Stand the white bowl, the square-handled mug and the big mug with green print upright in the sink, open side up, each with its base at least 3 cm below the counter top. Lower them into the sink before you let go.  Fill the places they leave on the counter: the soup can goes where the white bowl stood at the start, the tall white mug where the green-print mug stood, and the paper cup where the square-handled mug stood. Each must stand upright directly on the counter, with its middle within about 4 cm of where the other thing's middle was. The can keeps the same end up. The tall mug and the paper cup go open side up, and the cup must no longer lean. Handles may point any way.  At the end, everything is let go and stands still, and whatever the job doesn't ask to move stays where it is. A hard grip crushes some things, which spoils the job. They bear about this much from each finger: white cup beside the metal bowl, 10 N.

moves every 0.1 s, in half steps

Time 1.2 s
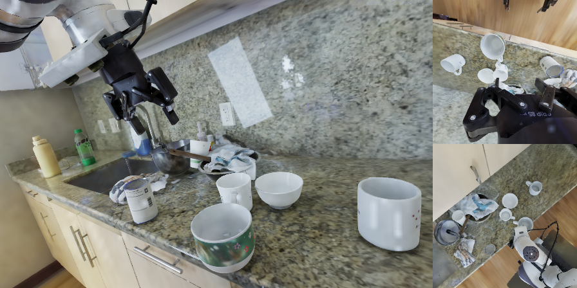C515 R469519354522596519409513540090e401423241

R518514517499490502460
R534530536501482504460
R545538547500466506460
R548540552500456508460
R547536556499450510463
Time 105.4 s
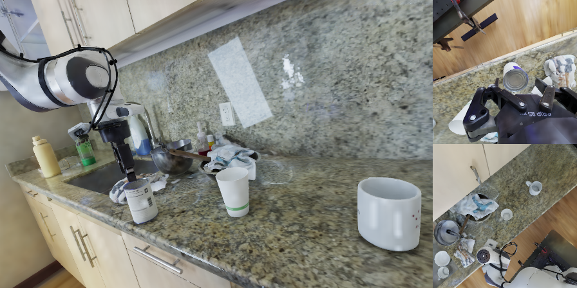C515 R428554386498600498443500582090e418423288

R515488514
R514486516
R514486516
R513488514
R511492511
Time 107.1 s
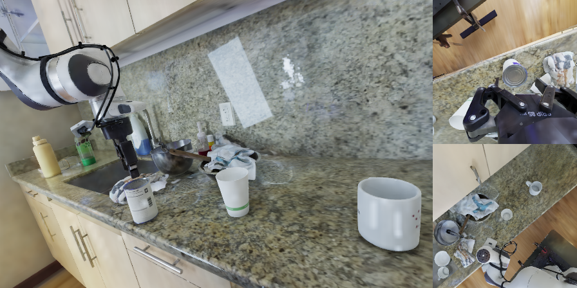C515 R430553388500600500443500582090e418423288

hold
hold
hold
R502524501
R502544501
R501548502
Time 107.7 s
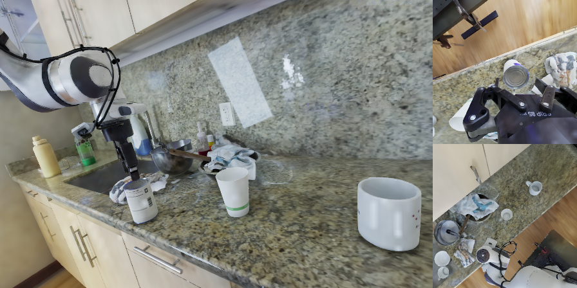C515 R430555387500600498443501582090e419424290

R503554505
R502550507
R502544507
R502538507
R503532505
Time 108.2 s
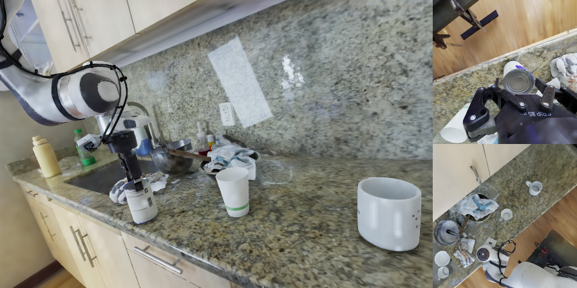C515 R430563387499600497443502582090e421426295

R501528504
R501524504
R501524504
R501522504
R501518504
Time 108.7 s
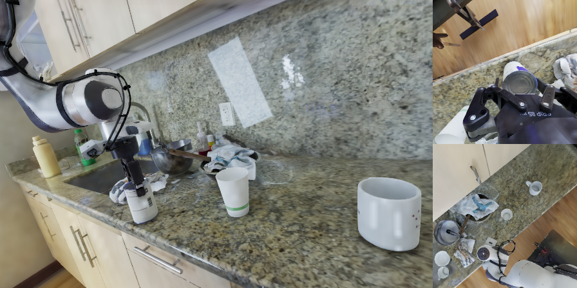C515 R430567388499600497443502582090e422427298

R499512502
R499508504
R499504504
R499504504
R499502504506500500460
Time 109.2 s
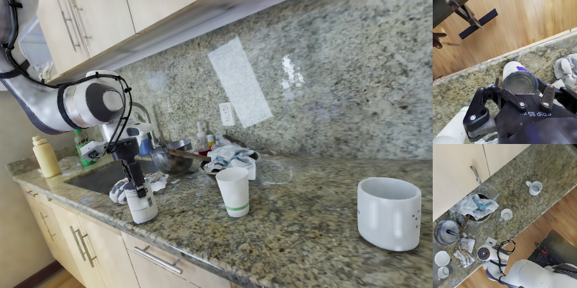C515 R430568388499600498443501582089e423427298

R500504500504498501460
R499504496502498501460
R497502495502498501460
R497502495502498501460
R497502495502498501460
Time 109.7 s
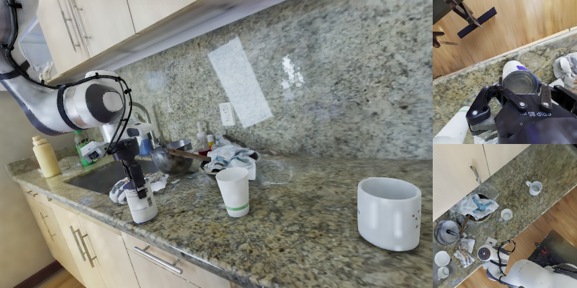C515 R431568389500600500443500582076e423427298

R497502495500498500460
R497502495
R497502495
R497502495
R497502495
R499502496
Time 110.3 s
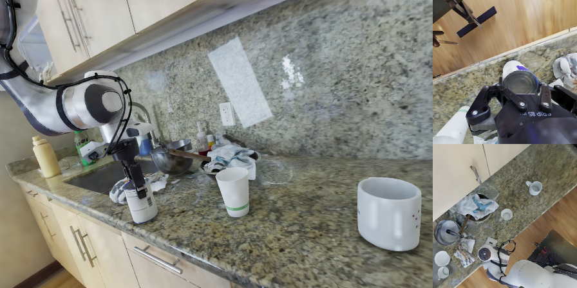C515 R431568388500600500443500582076e423427298

R499502496
R499502496
R499502496
R499502496
R499502496
R499502496
R499502496
R499502496
R499502496
R499502496
R499502496
R499502496
R499466496
R499432496
R519396493
R540360496
R577336500
R569360504504502499490
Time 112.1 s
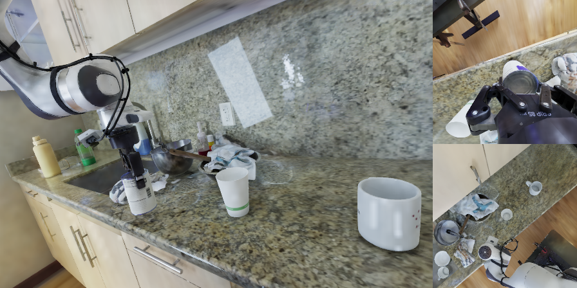C515 R435557385499600498442501581076e420424291

R586362503504502499490
R599370500
R616366498
R592388504
R585398507
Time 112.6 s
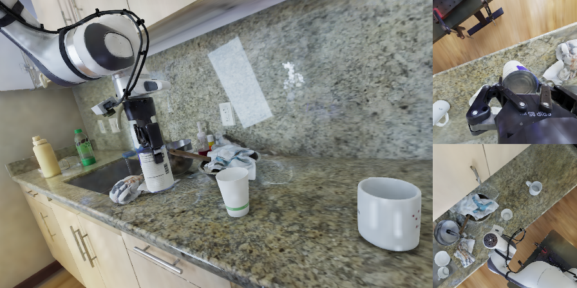C515 R451543382500600498442502582076e419421282

R575408508
R579408507
R568414510
R576416508
R583418506
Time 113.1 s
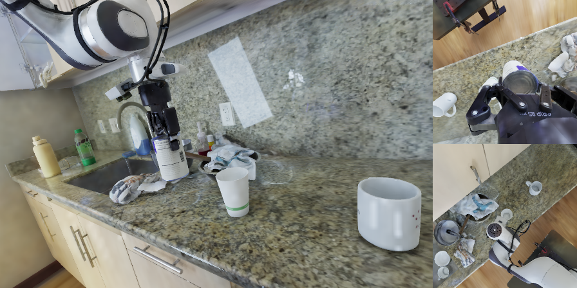C515 R464536380500600498442502582076e420421280

R592416504
R579424507
R585430508
R589436510504502499490
R599440510
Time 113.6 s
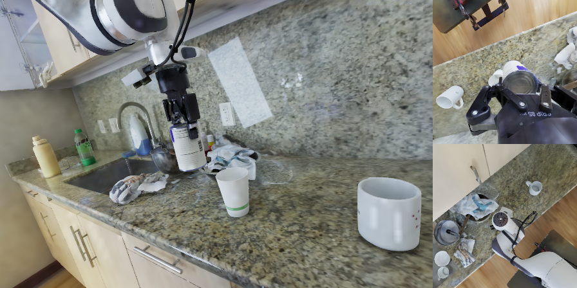C515 R479530377500600499443501582076e423421280

R586444511
R592450511
R598454512
R606456512
R594458513
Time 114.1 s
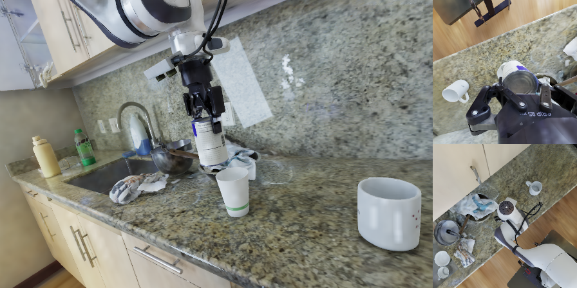C515 R492529375500600499443501582076e426422282

R596464514
R600468515
R606470514
R593468515
R593478515
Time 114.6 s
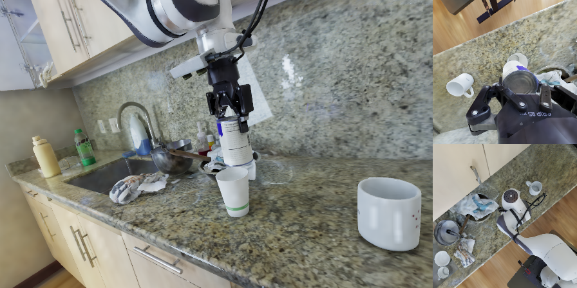C515 R507531373501600499443501582076e433425287

R595484517
R601492519
R588486520
R583502523
R578514525
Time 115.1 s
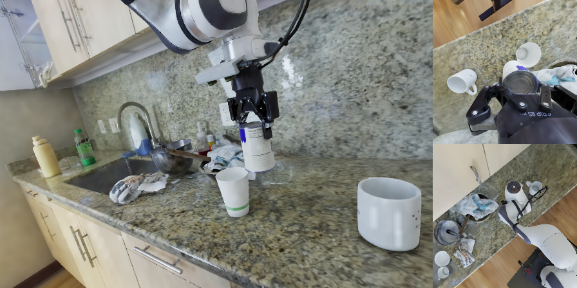C515 R520538372500600497443502582076e441430293

R573520528506500500490
R560534531507500498490
R547542533507500498490
R537542533507500498490
R530530533507500498490
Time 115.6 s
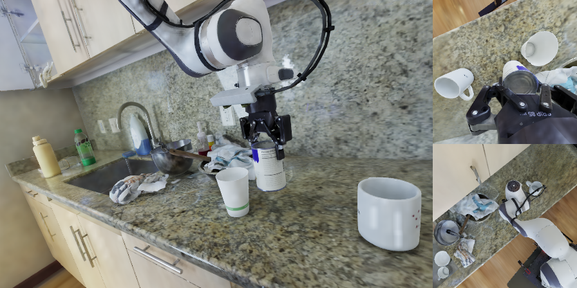C515 R525551372499600497442502582076e447435298

R531518529507502498490
R531504529507502498490
R532494527509502498490
R532488527509502498490
R532482525509502498490
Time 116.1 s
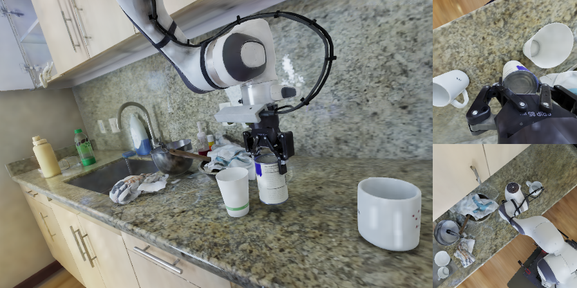C515 R526561373499600497442502582076e450439302

R533480523507502498490
R533480523507500498490
R534480526507500498490
R534480526507500498490
R534474526507502498490
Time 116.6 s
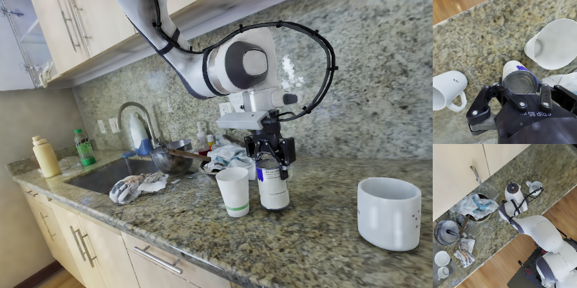C515 R526565373499600497442502581076e451440303

R534468526507502498490
R532464525507502498490
R532462525507502498490
R531460525507502498490
R531460523507502498490
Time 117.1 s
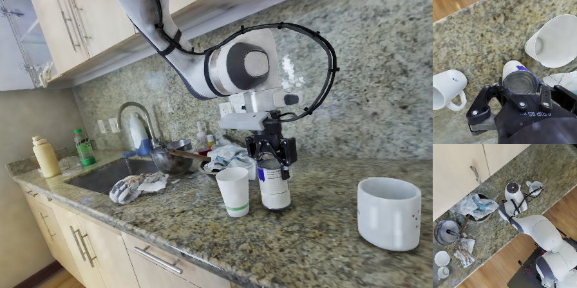C515 R528564374500600498442502582076e452441303

R526466519507502498490
R515476512
R502488507
R493496502
R492500500
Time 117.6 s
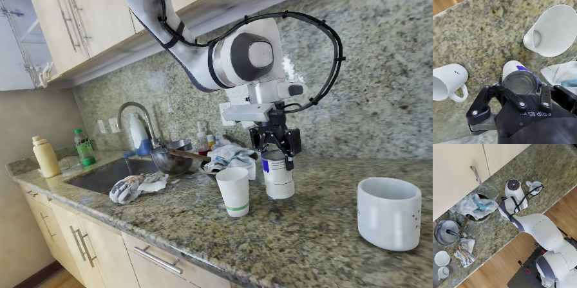C515 R531560376501600501443500582076e452441303

R494502498
hold
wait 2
R501512498
R501522498
R501530498
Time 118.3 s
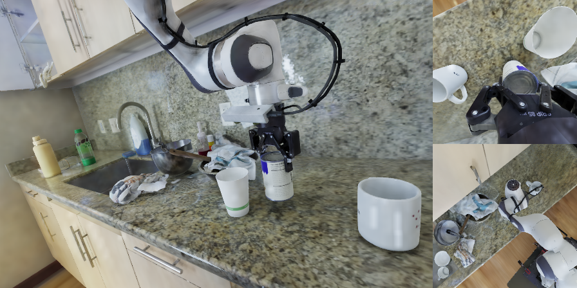C515 R531561376500600500443500582076e452441303

R500530500
R503528503
R505524505
R507522506
R507522506
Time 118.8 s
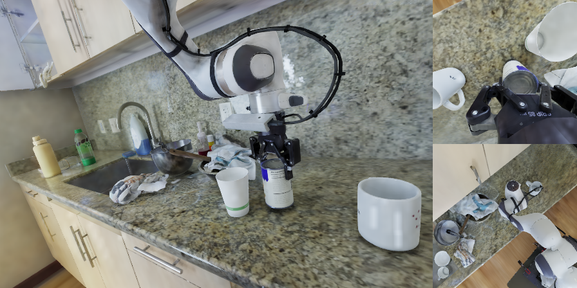C515 R530566375499600499443500582076e454443304

R507516506
R505512505
R505506505
R505502505
R505502505
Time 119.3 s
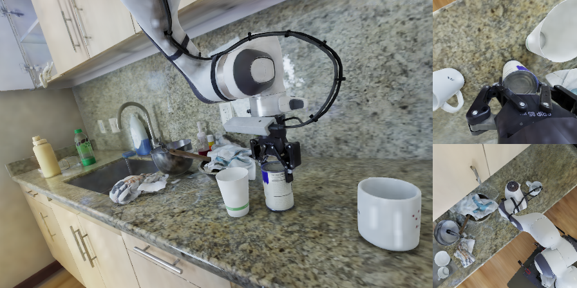C515 R530568376499600499443500582076e454444305

R505502505
R503502503
hold
hold
hold
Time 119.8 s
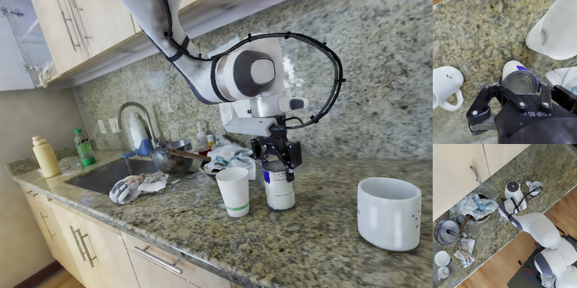C515 R531568376500600500443500582076e454444305

hold
hold
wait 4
R497500497500500500515
R497500497500500500515
R497500497500500500515
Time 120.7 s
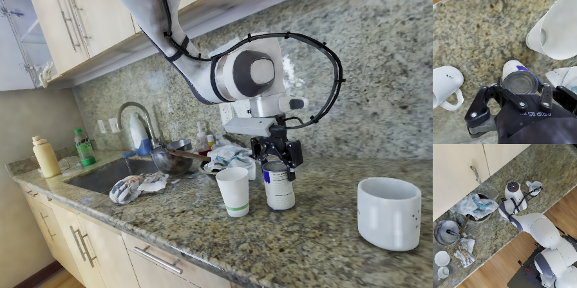C515 R531568377501600501443500582082e454444305

R497502497499500502508
R497504497
R497506497
R499506498
R499504498
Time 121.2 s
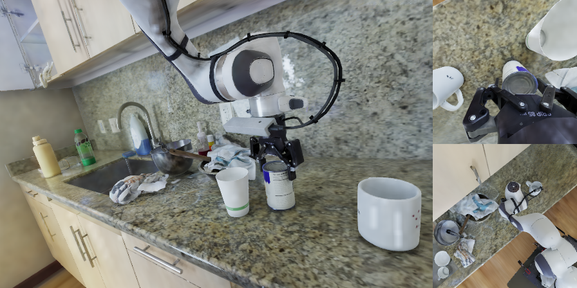C515 R531568376501600501443500582090e454443304

R500504500
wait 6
R502472501
R502442501
R507406496
R511380491
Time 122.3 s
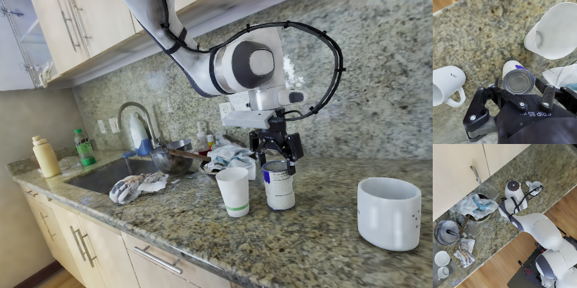C515 R531562376500600501443499582090e453442303

R529372469
R545376448
R560408431498500499460
R566438425498500499460
R561464436498500499460
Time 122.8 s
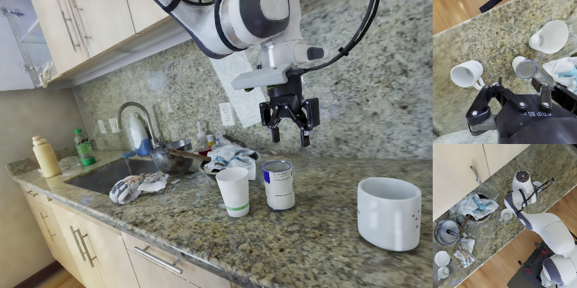C515 R538544368500600501443499582077e451436296

R560486440498500499460
R561498442498500499463
R563504443498500499473
R567514444500500500483
R571524445500500500492
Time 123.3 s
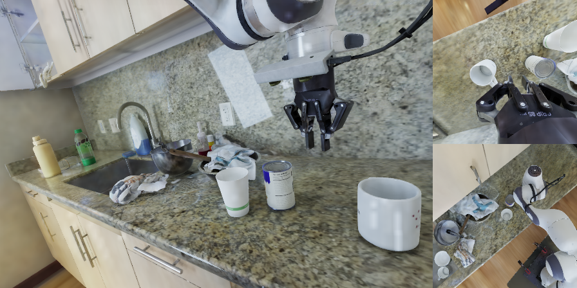C515 R549543355499600500443499582030e453436293

R567530450
R555524467
R548524478
R543524485
R542522489
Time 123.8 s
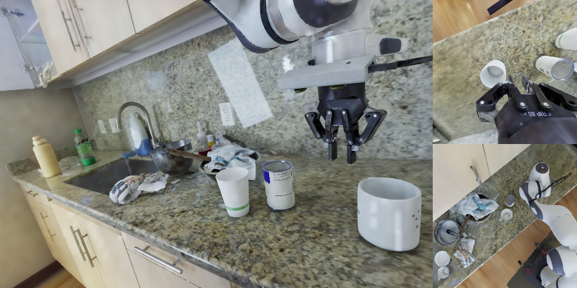C515 R556548346498600500443498582030e458439292

R541522488
R539518492
R537516493
R535514495
R534512497
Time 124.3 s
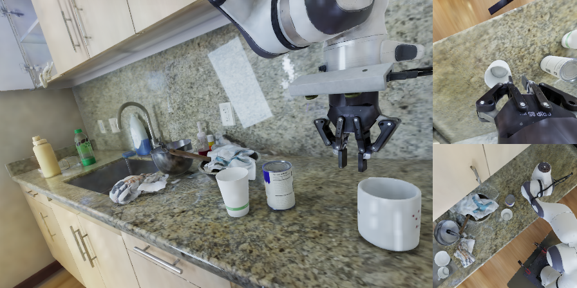C515 R559552342497600500442498582030e461441292

R534512497
R534510497
R529508500
R526504503
R524502504
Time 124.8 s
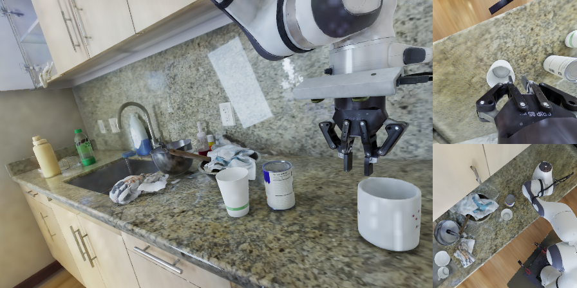C515 R561553341497600500443498582030e462442292

R523502506
R523502506
R523502506
R517502505
R512502503
R505500504
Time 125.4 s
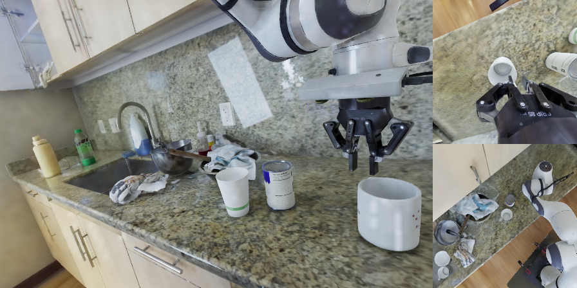C515 R563553341499600501443499582030e463443293

hold
hold
hold
hold
hold
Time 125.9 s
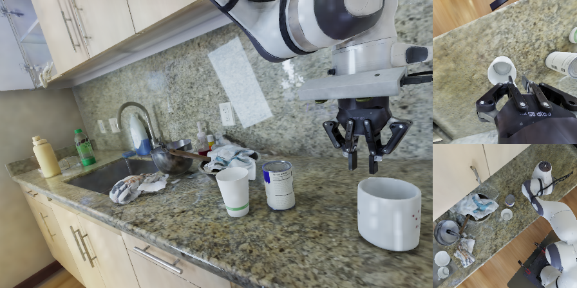C515 R564553342500600500442500582030e463443293

hold
R497518497
R496534499
R496546499
R494548498
R492544498
R492534498
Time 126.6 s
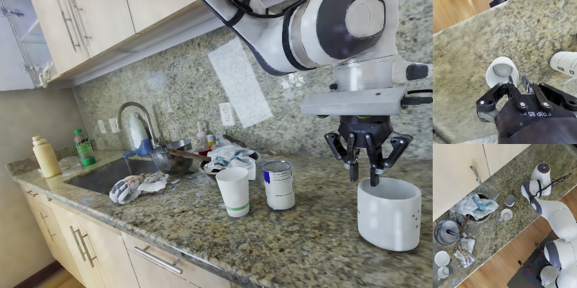C515 R564560342499600500443500582030e465446294

R490526499
R490522499
R490520499
R490520499
R490518499
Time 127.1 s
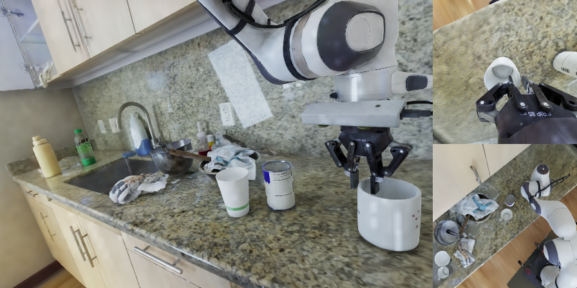C515 R564564342500600500443500582030e466448295

R490512499
R488508499
R488504499
R488502499
R490502499499500502470
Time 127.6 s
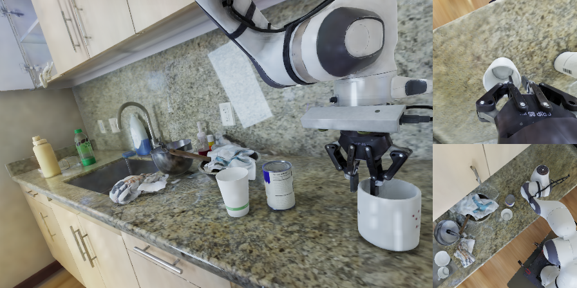C515 R564566342500600500443500582028e466448295

R490498499499500502470
R494496500500500500473
R494494498500500500483
R497494497500500500492
R497494497500500500493
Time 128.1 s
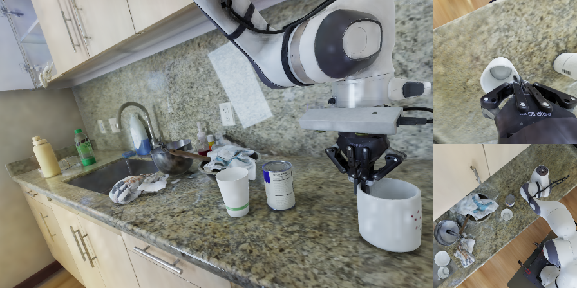C515 R563566342499600500443500582007e466448295

R499494498500500500493
R499494498
R501494498
R502494501
R504494501
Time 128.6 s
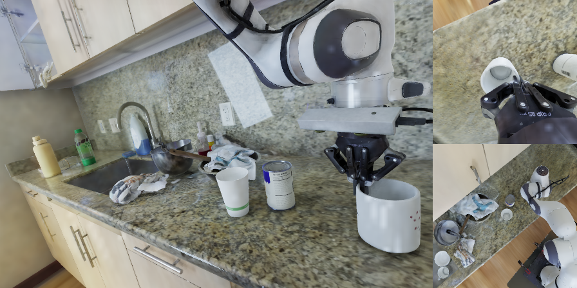C515 R562566342499600500443500582007e466447295

R504494501
R504496499
hold
hold
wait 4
R502464501
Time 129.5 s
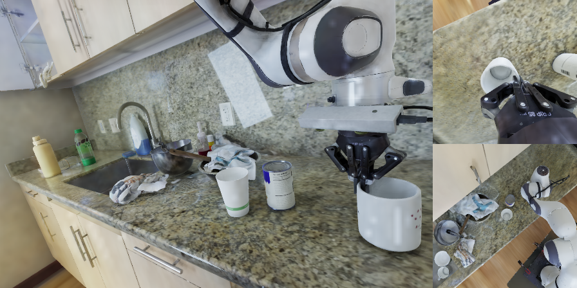C515 R563565342499600500443499582007e465446295

R502428501
R481398501499502502493
R462380502498506501493
R437394504498518501493
R414420504497528503493
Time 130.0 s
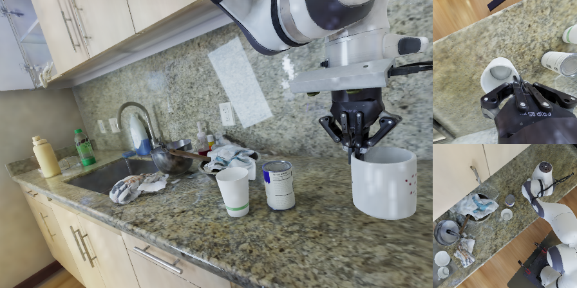C515 R561550343500600502445499583007e460441292

R398444503497534503493
R388470499495538503493
R387486496495540503493
R389496495498542501493
R394504494498542499493
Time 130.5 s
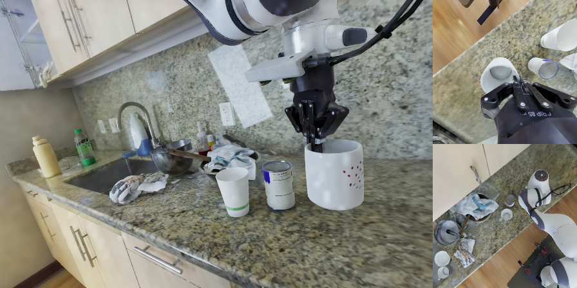C515 R543542346497600501464498593007e448431288

R398512495499542498493
R400514496499542498493
R402518496499542498493
R401520498501542498493
R405522499501542498493
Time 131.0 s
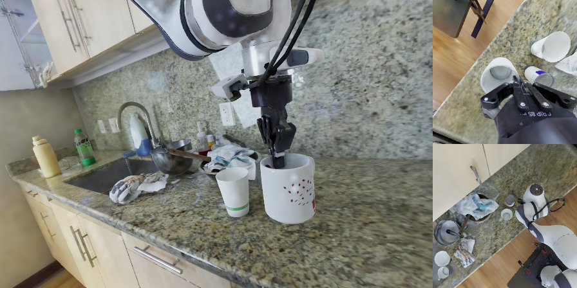C515 R523546347497600502490498599007e438426284

R405524499501542498493
R404526501501542498493
R410526503501540496493
R435516501501532496493
R446516500501526496493
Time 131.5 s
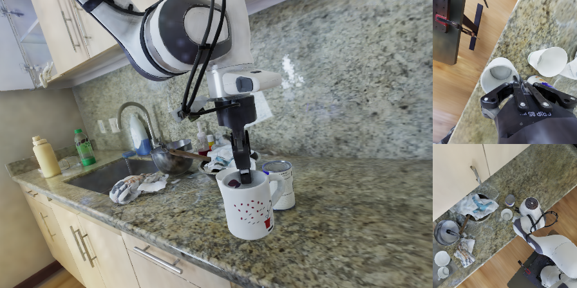C515 R507552348498600502511498599007e432423281

R457516499501522498493
R463518498501518498493
R466516501501516498493
R472514503501514498493
R476510504501512498493
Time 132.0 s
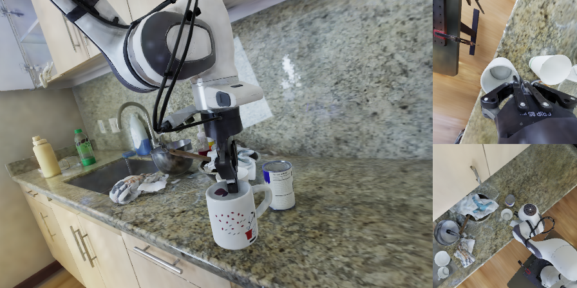C515 R500556348498600502519498598007e430423280

R481506503501512498493
R482504504501512498493
R485504502501510498493
R484504504501510498493
R489502503501508498493
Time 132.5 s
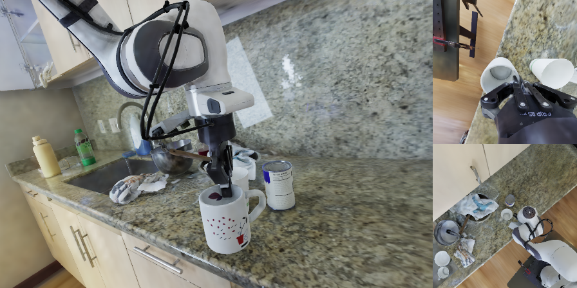C515 R497557348498600503523498597007e430423280

R493500502501508498493
R498498501501506498493
R499496502501506498493
R499496502
R499496502
